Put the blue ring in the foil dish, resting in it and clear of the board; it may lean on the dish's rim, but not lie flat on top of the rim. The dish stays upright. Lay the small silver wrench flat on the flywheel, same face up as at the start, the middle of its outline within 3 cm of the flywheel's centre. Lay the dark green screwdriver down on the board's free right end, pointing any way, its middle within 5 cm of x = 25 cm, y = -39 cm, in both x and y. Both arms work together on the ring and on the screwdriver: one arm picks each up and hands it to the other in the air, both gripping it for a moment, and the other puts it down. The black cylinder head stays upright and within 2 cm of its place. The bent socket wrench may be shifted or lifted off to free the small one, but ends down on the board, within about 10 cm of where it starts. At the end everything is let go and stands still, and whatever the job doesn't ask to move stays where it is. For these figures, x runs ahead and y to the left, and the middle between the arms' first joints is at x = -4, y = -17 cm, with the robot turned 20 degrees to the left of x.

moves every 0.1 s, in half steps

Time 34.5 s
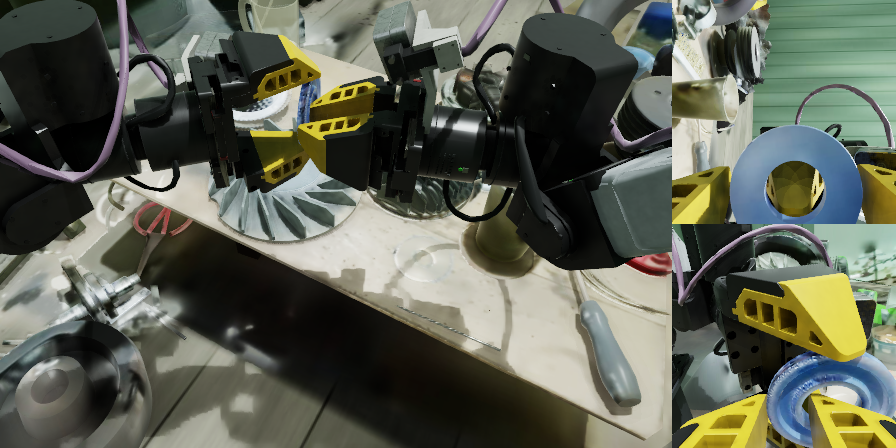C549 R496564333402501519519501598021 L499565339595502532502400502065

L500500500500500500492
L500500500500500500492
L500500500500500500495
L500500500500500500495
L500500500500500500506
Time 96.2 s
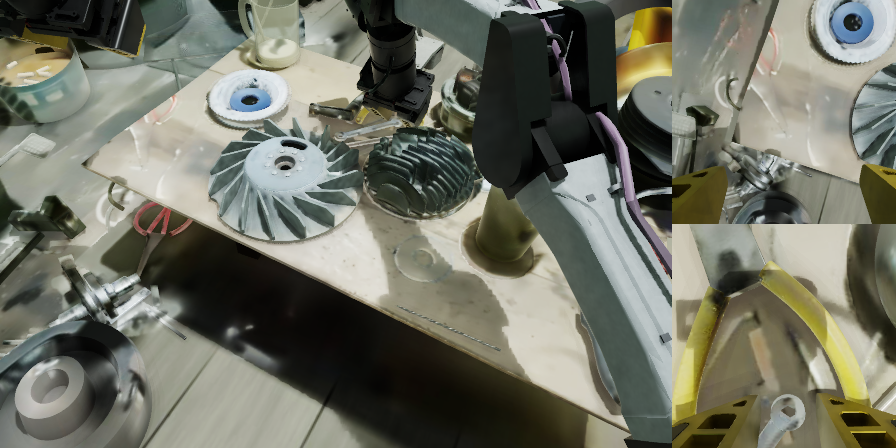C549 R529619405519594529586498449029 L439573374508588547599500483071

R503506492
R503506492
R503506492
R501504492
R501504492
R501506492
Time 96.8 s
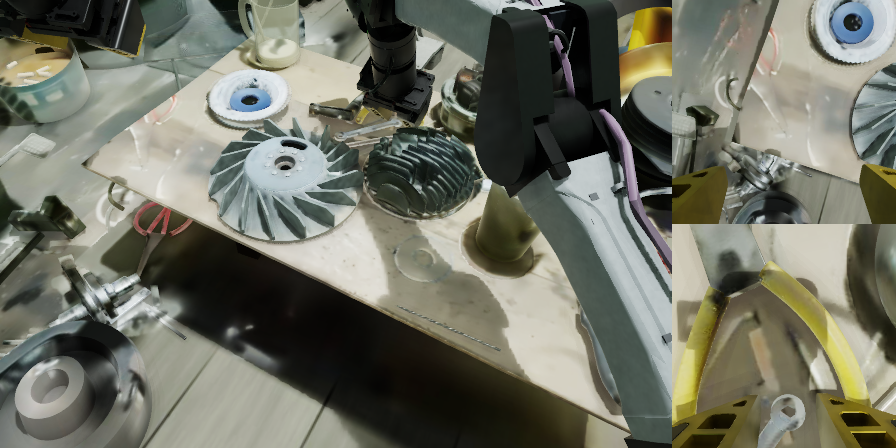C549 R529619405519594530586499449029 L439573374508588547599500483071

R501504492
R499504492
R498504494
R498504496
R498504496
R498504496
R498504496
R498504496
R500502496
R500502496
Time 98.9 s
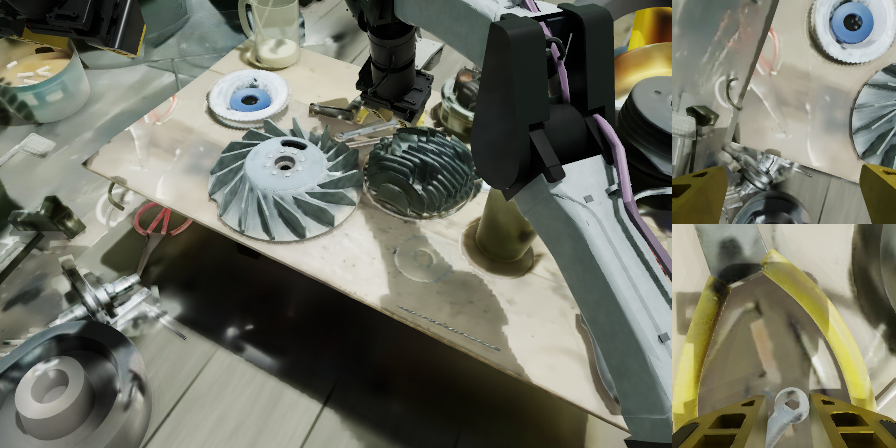C549 R528619404518594528586499449021 L439573374508588547599500483071

R504502504502500498495
R504502502502500498495
R502502500500500498507
hold
hold
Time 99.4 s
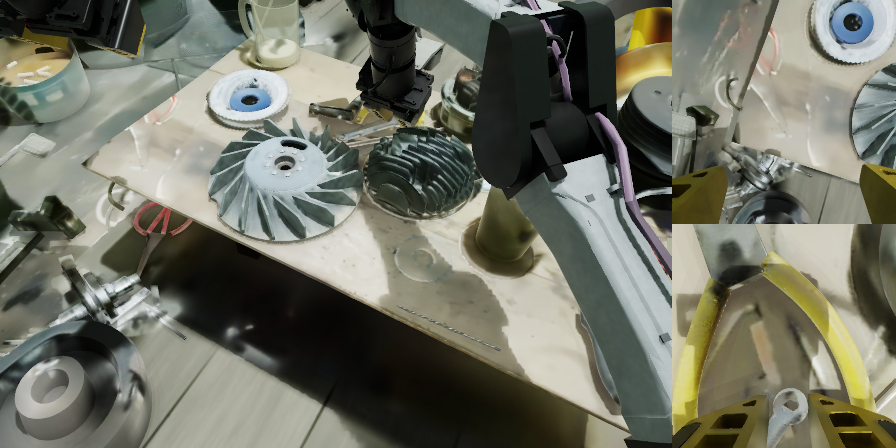C549 R528619404518594528586499449020 L439573374508588547599500483071

R502502502
hold
hold
hold
hold
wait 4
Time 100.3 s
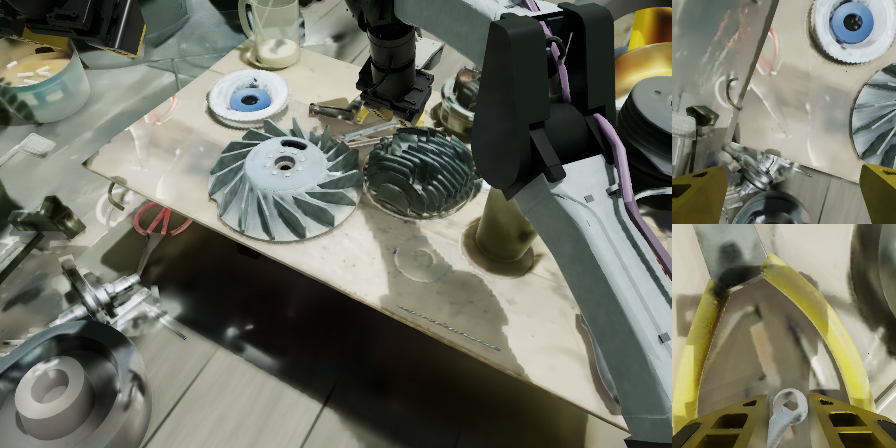C549 R528619404518594528586499449020 L439573374508588547599500483071

R502502502500500500514
R502502502500500500508
hold
R494502502
R496502502
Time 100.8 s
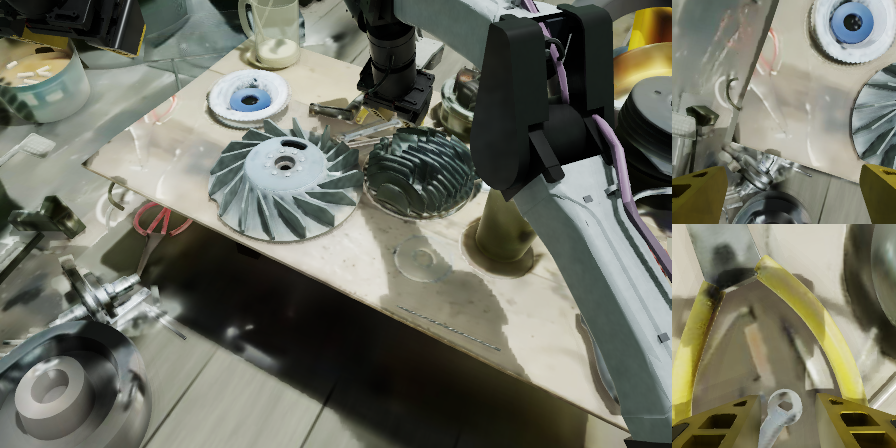C549 R529619404520594528586497449028 L439573374508588547599500483071

R496502500
R496502500
R496496502502500502500
R498488504
R500480506506500502500
R499474508508500503500
R499474508506500502500
R499474508506500502500
R500480506
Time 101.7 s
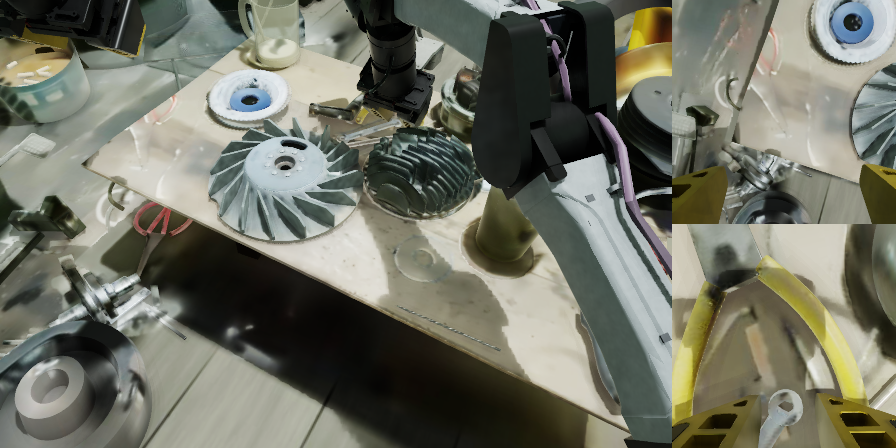C549 R529619404520594528586498449028 L439573374508588547599500483071

R502486506
R502488504504500502500
R502494504
R502500502500500500500
R502502502
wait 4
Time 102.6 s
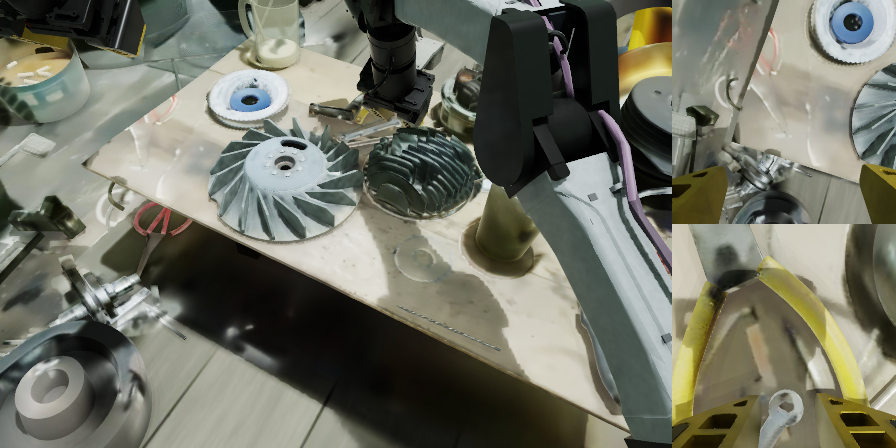C549 R529619404519594529586498449028 L439573374508588547599500483071

hold
hold
hold
R504502502
R504502504
R504502502500500500495
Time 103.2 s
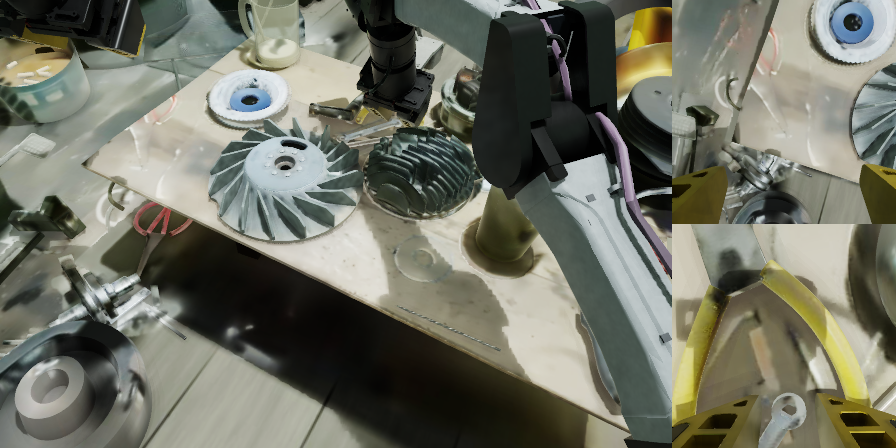C549 R529619405519594529586499449027 L439573374508588547599500483071

R504502500500500500495
R506502496498500500494
R508502497498502498494
R508502495498502498494
R508502495496502498494
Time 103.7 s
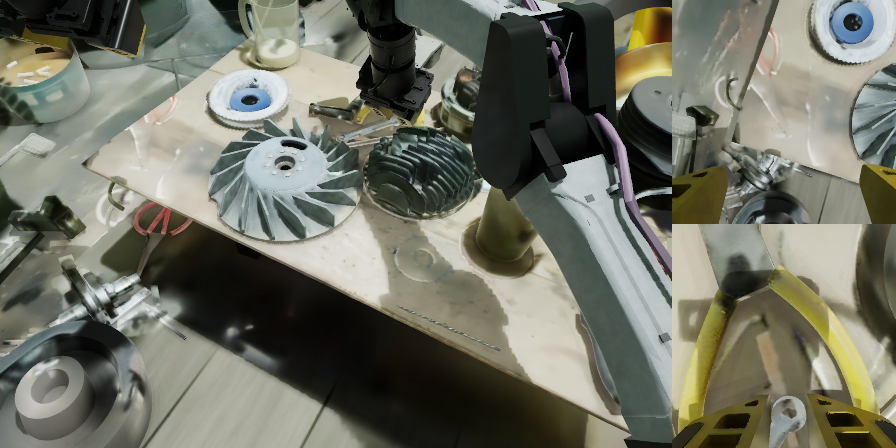C549 R528619406518594530586500450018 L439573374508588547599500483071

R507502492496502498494
R507502492496502498495
R507502492496502498495
R507502492498502498507
R506500494
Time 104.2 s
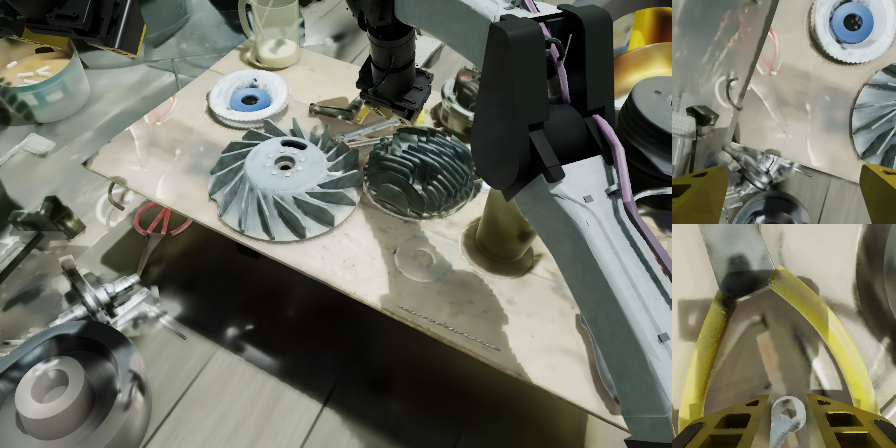C549 R528619406518594530586500450018 L439573374508588547599500483071

R506502494
R506500496
R506502494
R506502494
R506502494
R506500494
R506502494
R506502494
R506502494
R506502494
R506502494
R506486496500502500500
R504470500502502500500
R502456502506502502500
R499438508510502503500
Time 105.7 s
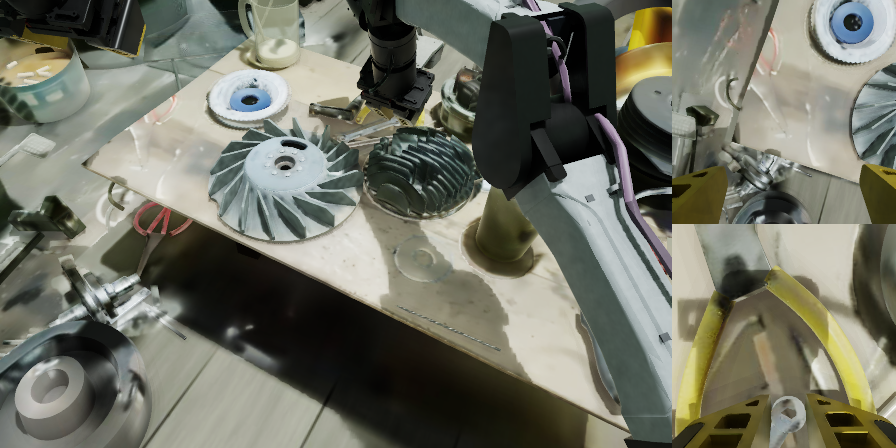C549 R529619405518594530586499449018 L439573374508588547599500483071

R495424512514500505500
R493408514516500505500
R491394519520500507500
R486380525524500508500
R484398523522500507500
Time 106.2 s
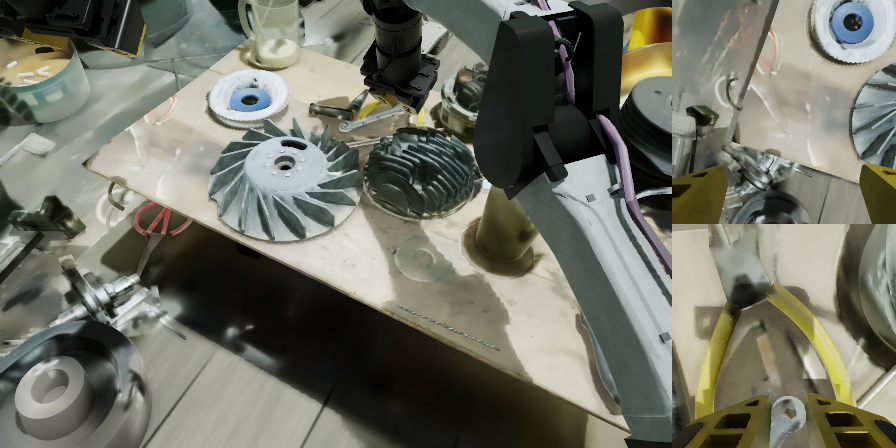C549 R529611406518593532586502449018 L439573374508588547599500483071

R485422515518500505500
R490450505512500503500
R490460503510500503500
R489456507512500503500
R485434517518498507500
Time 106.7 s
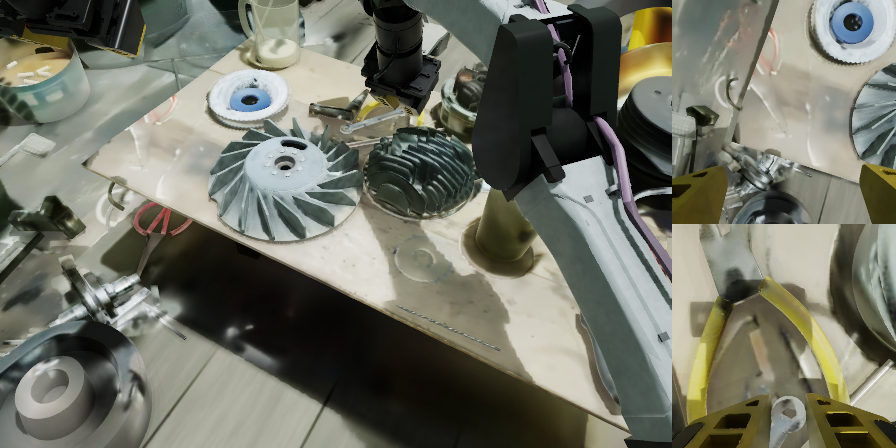C549 R530613405519594529586499449018 L439573374508588547599500483071

R484422525522500507500
R487426521520500507500
R491434515516500505500
R498464504508500503500
R500490498
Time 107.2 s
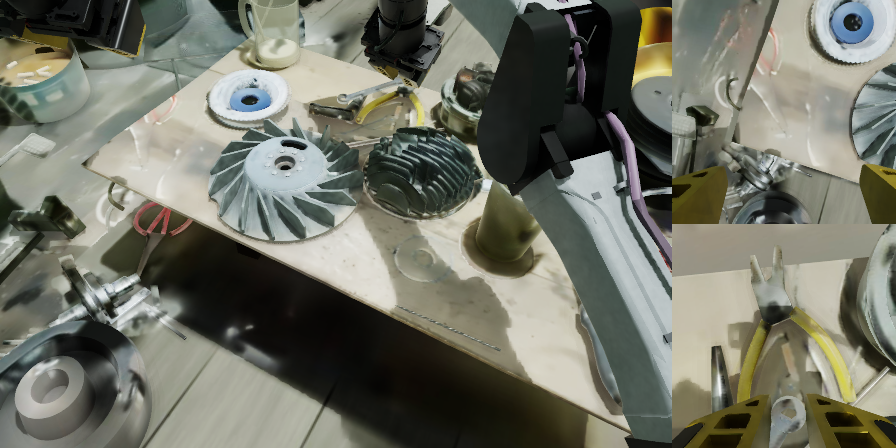C549 R529602408515591539586507449018 L439573374508588547599500483071

R500508496
R500518498
R498516500
R498514500
R498514500
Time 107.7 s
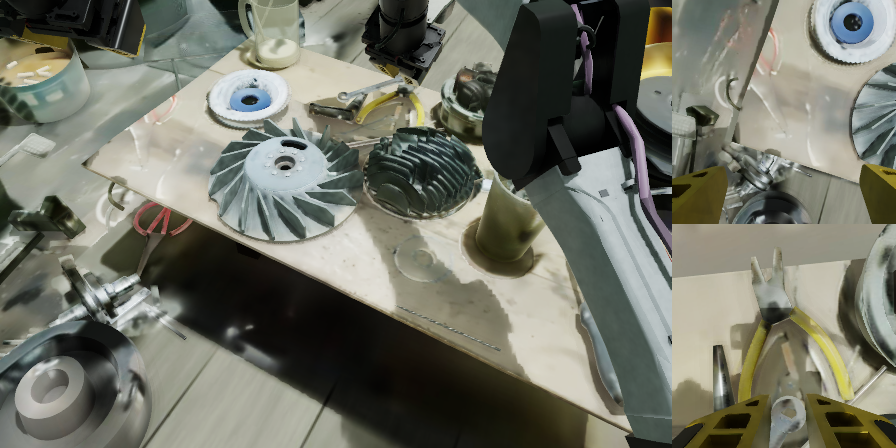C549 R529602408515591539586508449018 L439573374508588547599500483071

R500514498
R500514498
R500514498
R500512498
R500512498
R502490500500500500500
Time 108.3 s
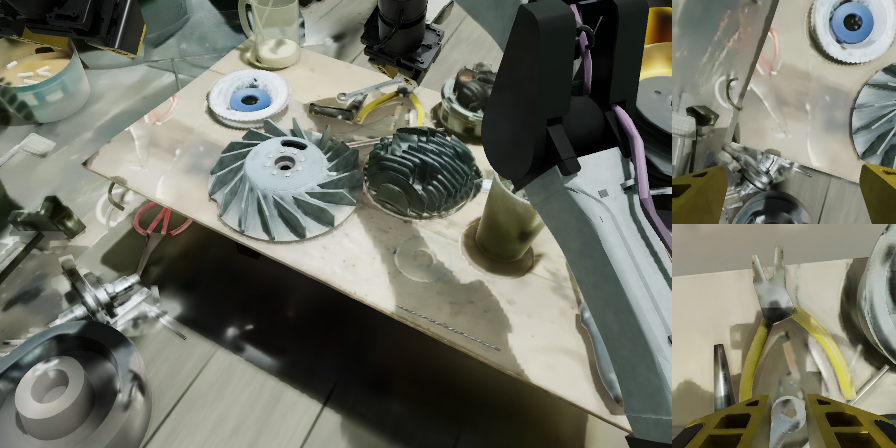C549 R528602408515591539586508449018 L439573374508588547599500483071

R502466500504500500500
R494444494508500501500
R489430485508500503500
R471444460500500500500
R454446443496500500500
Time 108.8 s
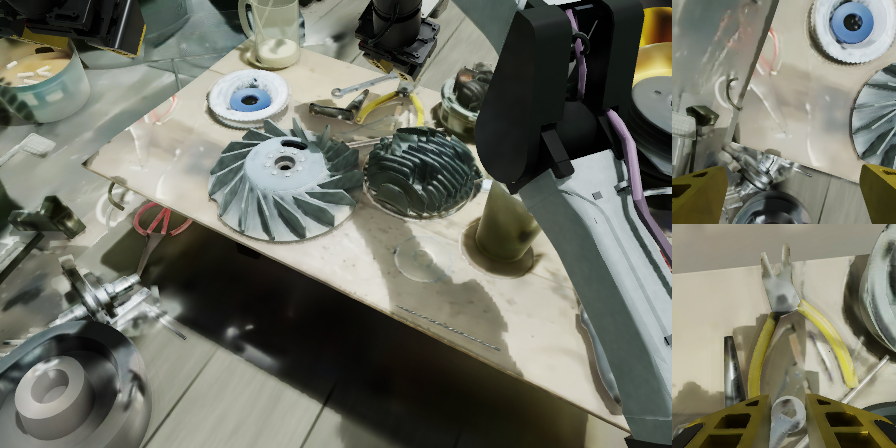C549 R525599406515591539586508449018 L439573374508588547599500483071

R460444447
R458450439496502498500
R462458435494504498500
R472462444494506498500
R468468440494504498500
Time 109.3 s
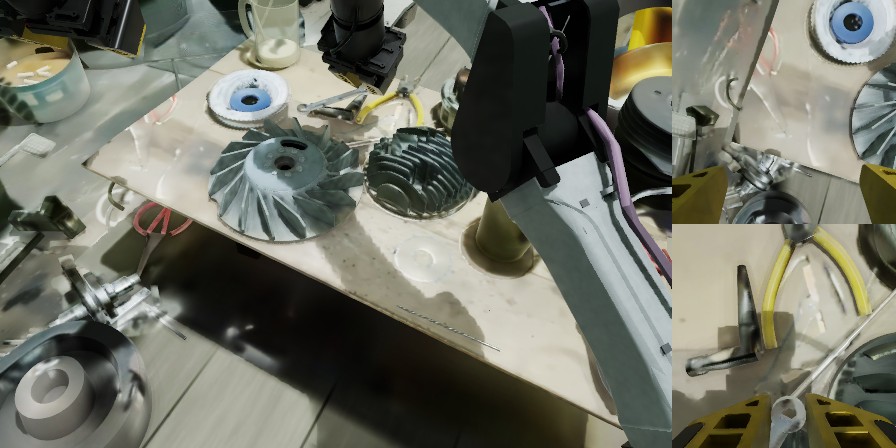C549 R514598395516593534587503450018 L439573374508588547599500483071

R462470435494504498500
R470472442496504498500
R468466446498504500500
R473462452
R477460458502506500500
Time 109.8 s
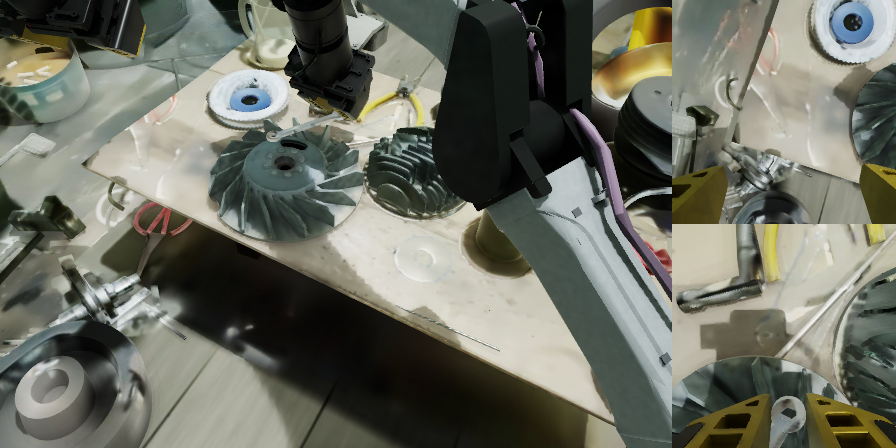C549 R505601385519594529587498450018 L439573374508588547599500483071

R483460461
R492458475504504500500
R496460478
R499460482
R501460482
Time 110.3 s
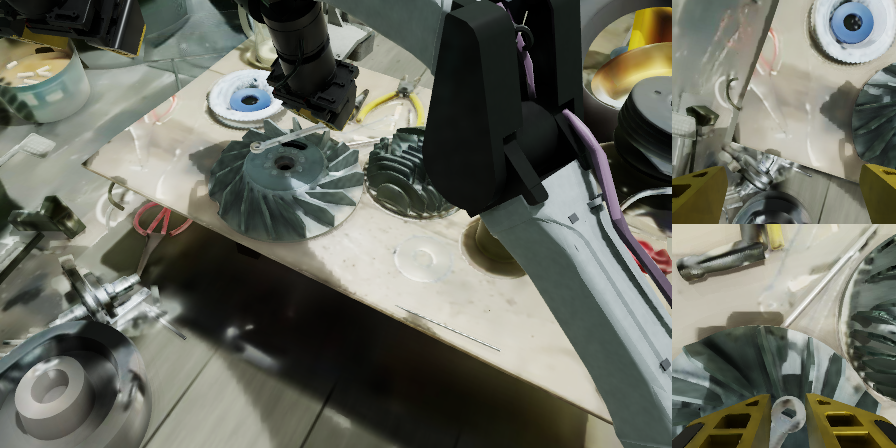C549 R501602380520594528586497449018 L439573374508588547599500483071

R497460480
R495458482
R495458484504502502500
R495458486
R499460490
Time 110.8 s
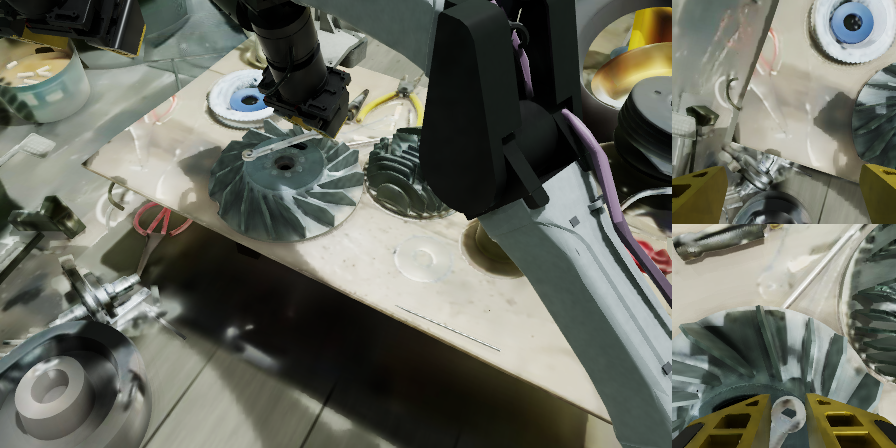C549 R499602377520594527586496449018 L439573374508588547599500483071

R503458492
R504460494
R506458496
R506458496
R508458497
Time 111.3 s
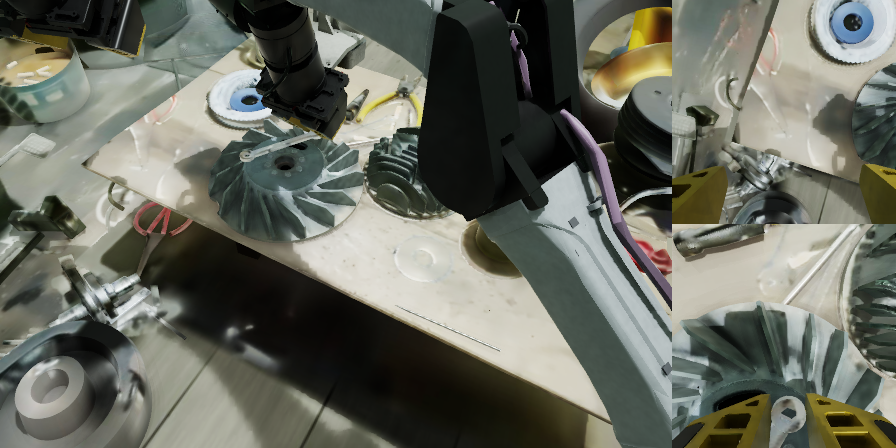C549 R499602377520594527586496449018 L439573374508588547599500483071

R506460498
R504464500
R504480500
hold
R502510498
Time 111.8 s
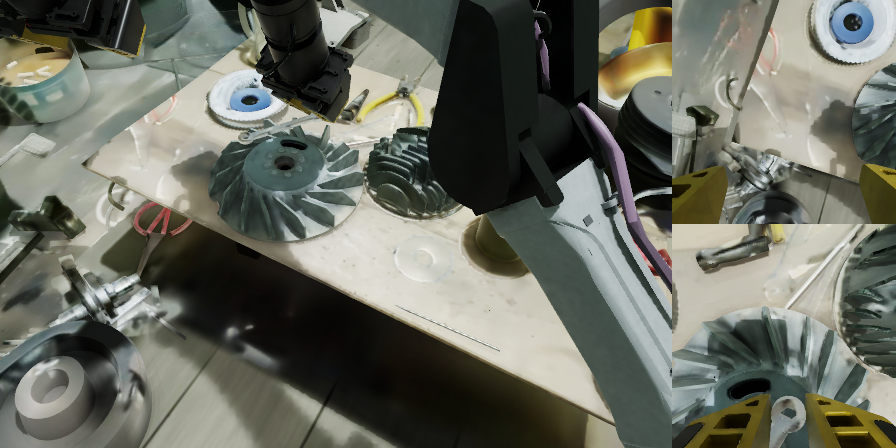C549 R499595377518593530586500449018 L439573374508588547599500483071

R502514498
R502514498
R502514498
R502514498
R502514500
R500510500
R500508502
